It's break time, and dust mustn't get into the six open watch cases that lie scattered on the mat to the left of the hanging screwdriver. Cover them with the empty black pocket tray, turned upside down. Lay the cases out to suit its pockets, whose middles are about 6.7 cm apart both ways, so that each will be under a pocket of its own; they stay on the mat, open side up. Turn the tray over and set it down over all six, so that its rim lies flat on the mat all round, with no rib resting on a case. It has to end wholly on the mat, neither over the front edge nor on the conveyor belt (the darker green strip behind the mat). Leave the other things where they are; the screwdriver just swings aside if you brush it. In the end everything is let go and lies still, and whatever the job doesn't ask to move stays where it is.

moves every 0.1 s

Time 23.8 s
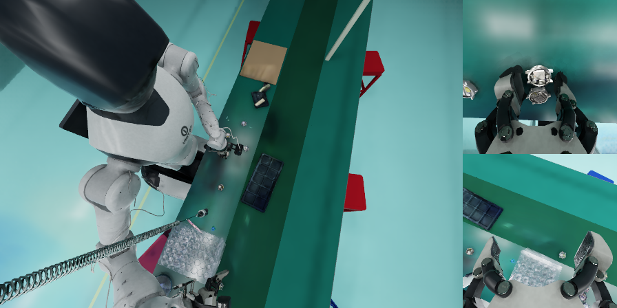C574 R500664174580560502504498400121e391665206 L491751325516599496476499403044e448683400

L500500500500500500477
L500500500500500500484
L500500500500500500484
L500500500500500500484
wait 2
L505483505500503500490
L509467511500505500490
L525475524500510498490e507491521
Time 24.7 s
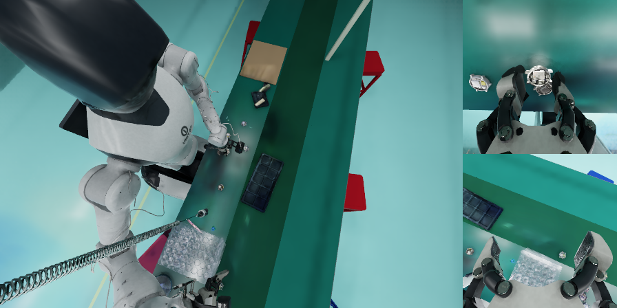C574 R500664174580560502504498400121e391665206 L493744328515599495470500405041e450681403

L533492536500515498490e506485529
L522511529500508499490
L511521514501502499490
L499516505
L498505502
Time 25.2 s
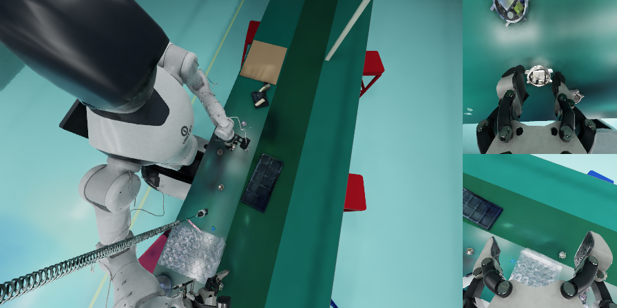C574 R500664174580560502504498400121e391665206 L501748338516599494460501408041e451678410

hold
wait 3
L499505499
L500510499
L499508500
L498503501
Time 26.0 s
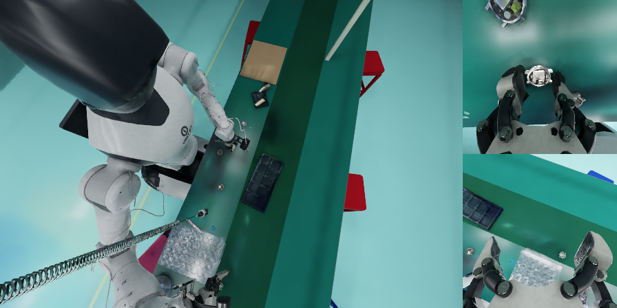C574 R500664174580560502504498400121e391665206 L501751337516599493460500408041e451678409

hold
hold
hold
hold
L500500500500501500520
L500500500500501500520
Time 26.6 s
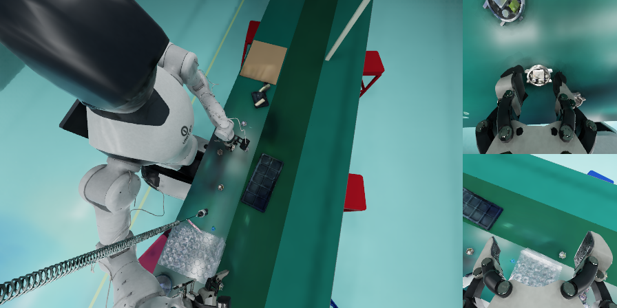C574 R500664174580560502504498400121e391665206 L500751337516599493460500409050e451678409

L500500500500500500515
hold
hold
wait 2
L492483496500507500500
L484466493500514500500
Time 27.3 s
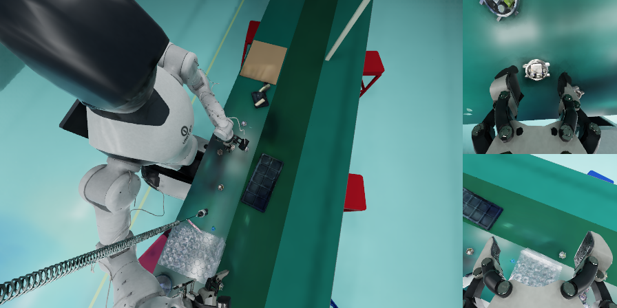C574 R500664174580560502504498400121e391665206 L498747337514599493454500411059e452678410

L473476486499525499500
L463495482499533499500
L457505484500533501500e515493508
L461504484500531500500e517495504
L480502491500518500500
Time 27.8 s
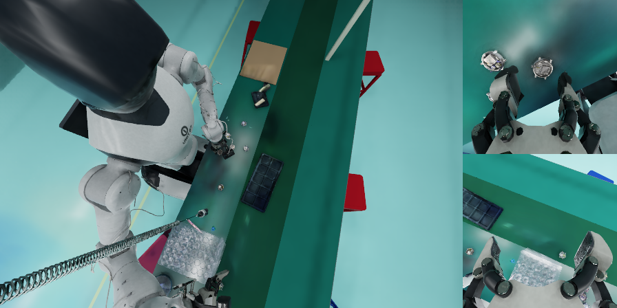C574 R500664174580560502504498400121e391665206 L480744329509599486416500446059e457674415

L494500497500505500500
L502500501
hold
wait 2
L501509500
L501519500
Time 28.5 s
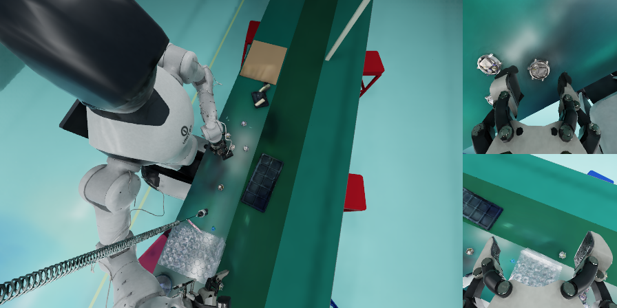C574 R500664174580560502504498400121e391665206 L480746328509598485414500448059e458675415

L499519501
L498513501
L498507500
L498503500
L498501500
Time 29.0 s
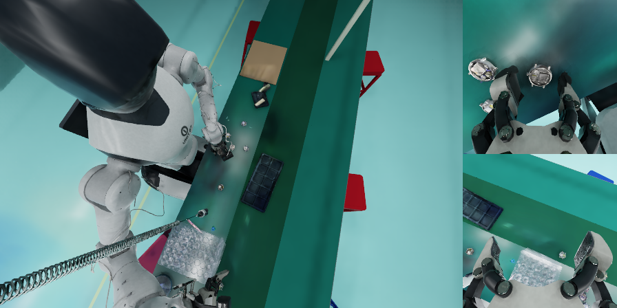C574 R500664174580560502504498400121e391665206 L480751329509599485414500448059e457675414

hold
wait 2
L499500500500500501465
L499500500500500500464
L501500500500500500477
L500500500500500500490
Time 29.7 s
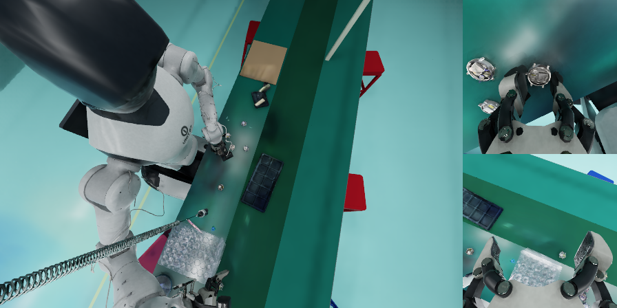C574 R500664174580560502504498400121e391665206 L480751329509599485414500448034e456675414

L500500500500500500490
L500500500500500500490
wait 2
L504490509500489500490
L507480518500479500490
L510485526500472500490
L511495530500467500490
L509504529500470500490
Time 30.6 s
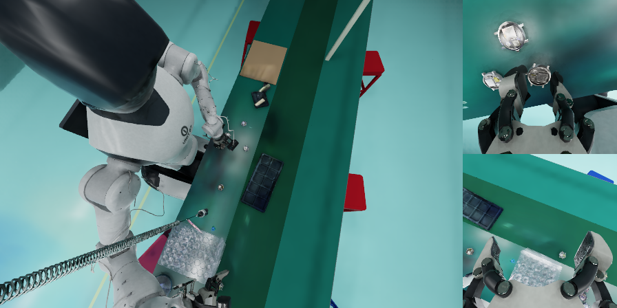C574 R500664174580560502504498400121e391665206 L484747339514599491445500416034e450672419

L507509524500476500490
L503507514500487500490
L501503505500497500490
hold
hold
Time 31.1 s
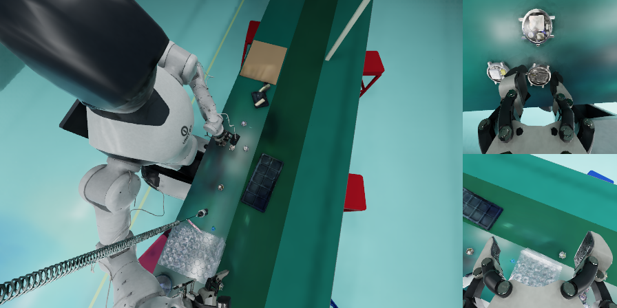C574 R500664174580560502504498400121e391665206 L485749344516599493459500409034e445671420

hold
L501504500
L501509500
L500507500
L499502500
hold
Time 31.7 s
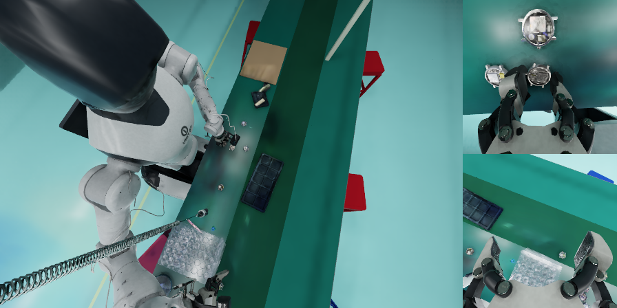C574 R500664174580560502504498400121e391665206 L486751344516599493459500409034e445671420

hold
L500500500500500500526
L500500500500500500526
L500499499500500500518
L500499499
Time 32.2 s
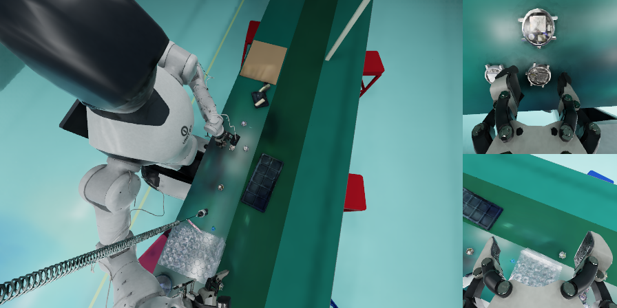C574 R500664174580560502504498400121e391665206 L486751344516599493459500409058e445671419

L500500499
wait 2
L500482490500505500500
L499465479500510500500
L501475454499520499500
L500493436499529500500
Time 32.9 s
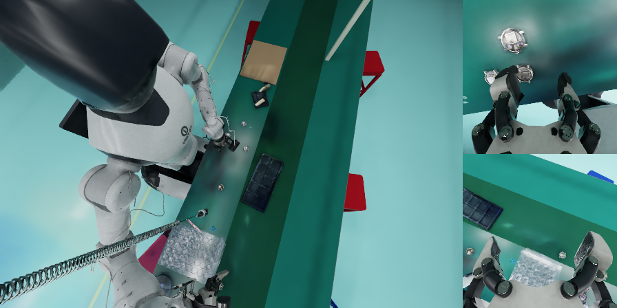C574 R500664174580560502504498400121e391665206 L484743331513599490441500420058e453675413

L499501428499532500500
L501502429500532499500
L499502430500532499500
L499502430500532499500
L500502431500531499500
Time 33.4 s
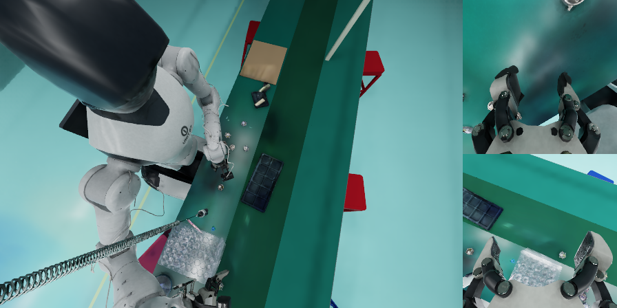C574 R500664174580560502504498400121e391665206 L482743295505599484406499467058e468683384

L500502431500531500500e535492436
L501502436500528500500e533486439
L504502443501526498500
L503502469501514498500
L503501491501503499500
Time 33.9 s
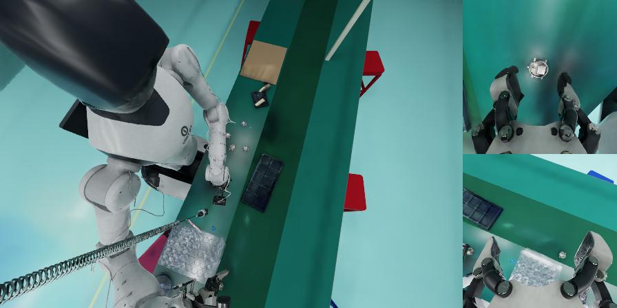C574 R500664174580560502504498400121e391665206 L482744269499598483400500506058e479679359

L501502502
hold
hold
hold
L500510500
L500520500
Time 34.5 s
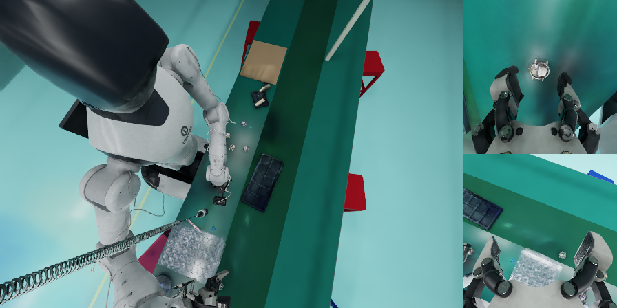C574 R500664174580560502504498400121e391665206 L482746269499598483400500506058e479679359

L499520502
L499514503
L499506501e506497501
L500503501e507497501
L503501501
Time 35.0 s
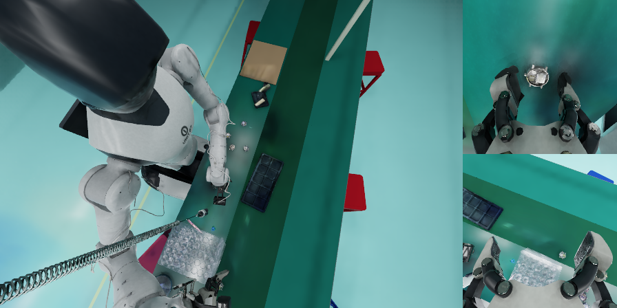C574 R500664174580560502504498400121e391665206 L481751269498599483400500507058e480678358

L502502502
L501502502
L501501502
hold
hold
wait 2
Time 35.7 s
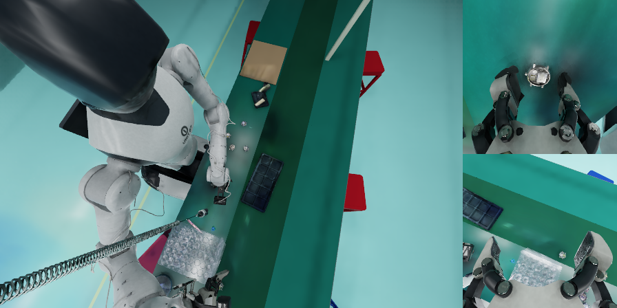C574 R500664174580560502504498400121e391665206 L482751270499599483400500506058e480678358

L500500500500500500465
L500500500500500500465
L500500500500500500477
L500500500500500500490
L500500500500500500490
L500500500500500500490
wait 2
L503483509500497500490
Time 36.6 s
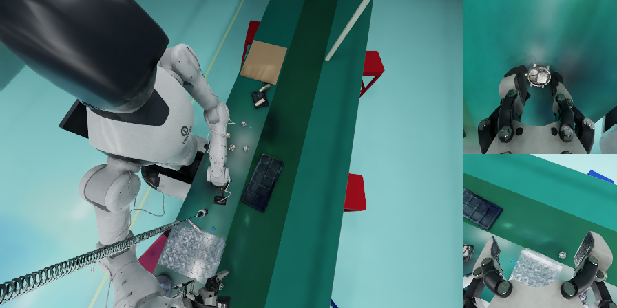C574 R500664174580560502504498400121e391665206 L482750271499599484400500506035e480678361

L505466517500493500490
L512474535498484500490
L517491552498477500490e505502556
L519502565500474500490e503498562
L519499561500475500490
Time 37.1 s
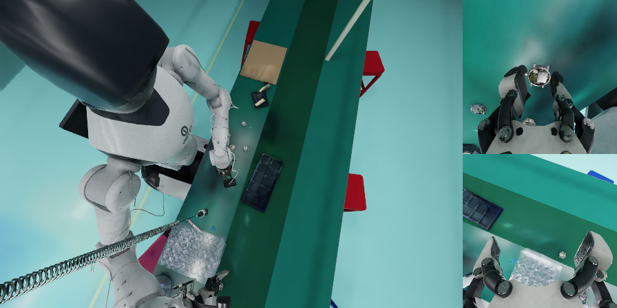C574 R500664174580560502504498400121e391665206 L490743294505599484405500470035e482678383

L518499561500475500490
L519499562499475500490
L518499563499475500490e490482556
L518499563500474500490e491478552
L520499563501475499490
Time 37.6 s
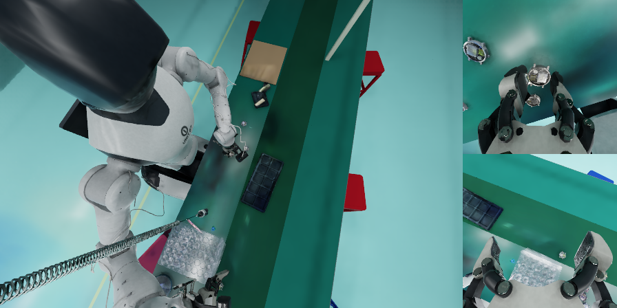C574 R500664174580560502504498400121e391665206 L500743326512599488429500430034e477671410

L519499563501475500490
L518500562500475500490
L519501561500475499490
L512512540501485500490
L505523518501494500490
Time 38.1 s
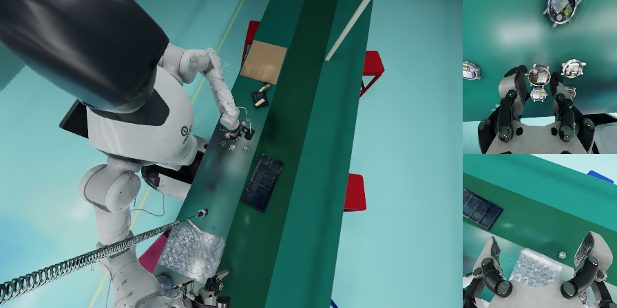C574 R500664174580560502504498400121e391665206 L508746352516599493458500409034e468662426

L500517505e489508496
L499506502e492505498
hold
hold
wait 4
L500505500
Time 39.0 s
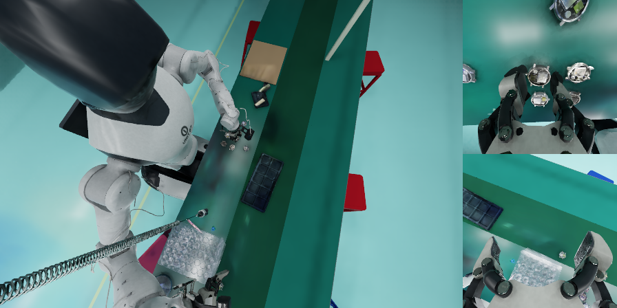C574 R500664174580560502504498400121e391665206 L508749352515599493460500409034e465663425

L500509500
L499507500
L499503500
hold
hold
hold
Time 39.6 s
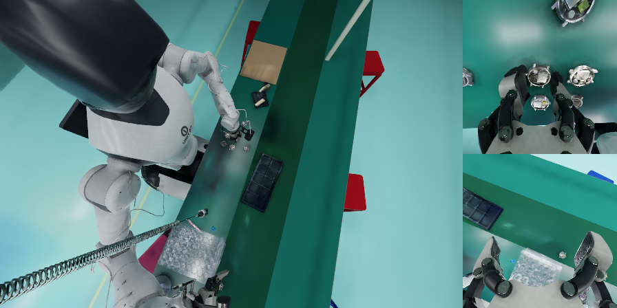C574 R500664174580560502504498400121e391665206 L508751353515599493460500408034e465664425

L499500499500500500526
L499500499500500500526
L500500499500500500518
hold
hold
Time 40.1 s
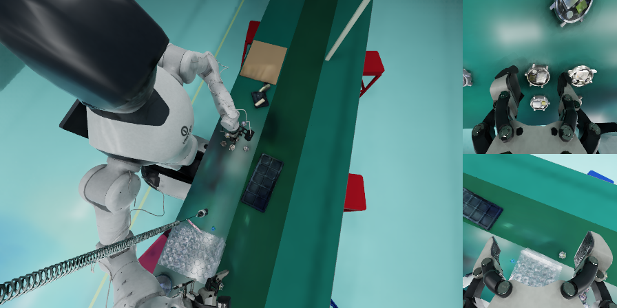C574 R500664174580560502504498400121e391665206 L508751352515599493460500409058e466665424

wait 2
L507483493500507501500
L513467486501514501500
L529475474501525500500
L535494466502533502500
L538503465503532502500
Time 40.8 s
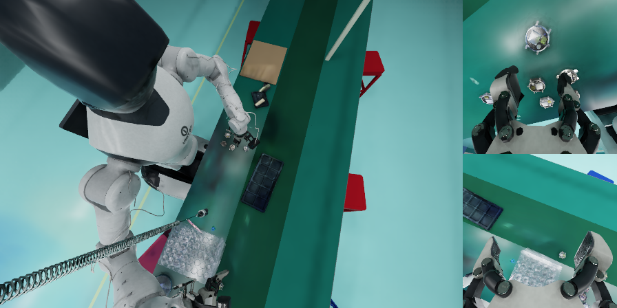C574 R500664174580560502504498400121e391665206 L517744341507599492427500432058e478665418

L537502466503530502500
L522501481502516501500e527498477
L509499494501503500500e512495494
L501500502
hold
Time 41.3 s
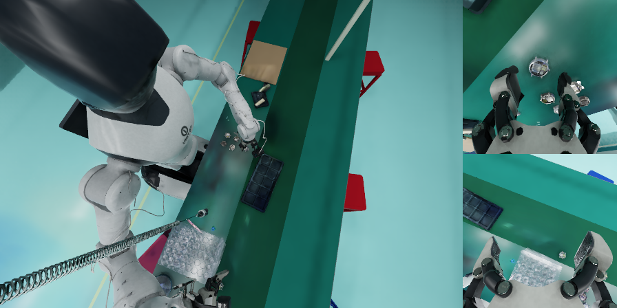C574 R500664174580560502504498400121e391665206 L524744334504600493414500448058e488666408

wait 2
L500510501
L500520501
L498519501
L498513500
L499506499e504497500
